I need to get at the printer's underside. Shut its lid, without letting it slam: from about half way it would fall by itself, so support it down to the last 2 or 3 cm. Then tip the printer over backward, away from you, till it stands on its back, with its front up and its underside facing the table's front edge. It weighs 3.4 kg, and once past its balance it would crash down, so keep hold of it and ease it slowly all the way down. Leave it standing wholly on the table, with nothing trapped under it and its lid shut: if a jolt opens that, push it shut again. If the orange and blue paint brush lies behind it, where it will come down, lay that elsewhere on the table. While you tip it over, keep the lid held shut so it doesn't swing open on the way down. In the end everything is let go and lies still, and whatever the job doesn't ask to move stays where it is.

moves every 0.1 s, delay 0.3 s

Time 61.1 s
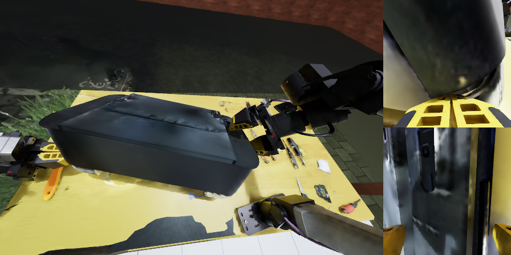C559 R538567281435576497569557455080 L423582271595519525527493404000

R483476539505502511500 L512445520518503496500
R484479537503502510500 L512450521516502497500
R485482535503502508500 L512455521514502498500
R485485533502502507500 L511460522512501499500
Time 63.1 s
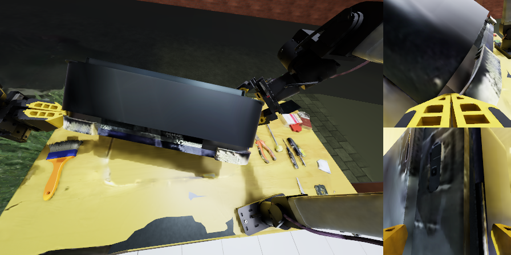C559 R542563303444583497563540434077 L426561288597510523523498403000

R485497505500497506500 L507501508499496502500
R485497504501497506500 L506502507499497501500
R485497503501497506500 L506502507499497501500
R485497503501497506500 L506502507500497501500
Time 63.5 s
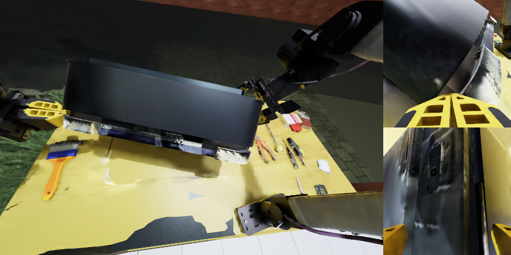C559 R542563304444583496563539433077 L426561289597511523524498403000

R485497503501497506500 L506502507500497501500
R485497503501497506500 L506502507500497501500
R485497503501497506500 L506502507500497501500
R485497503501497506500 L506502507500497501500
R485497503501497506500 L506502507500497501500
R485497503501497506500 L506502507500497501500
R485497503501497506500 L506502507500497501500
R487496502500498506500 L503501509499493502500
R489495501499498506500 L499500512497489503500
R490496502498498506500 L500500512497489503500
R491497503497498506500 L501500512497490503500
R492497503499499507514 L501500513497491503500
R493497502501500509500 L501501513496492503500
R496497501502500510495 L501501513496493502500
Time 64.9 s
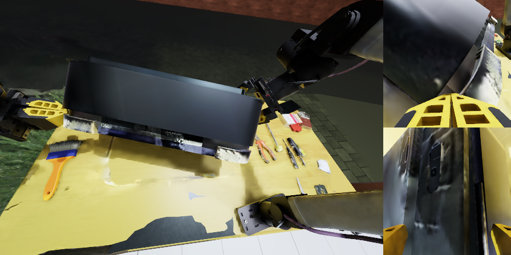C559 R542563304445583495563538433077 L426560289596511525525498403000

R499498498502501509488 L502501513496493502500
R499496498503501510494 L502502513496493502500
R498493499505500510500 L502503513496494502500
R498491499506500511500 L503503513496495502500
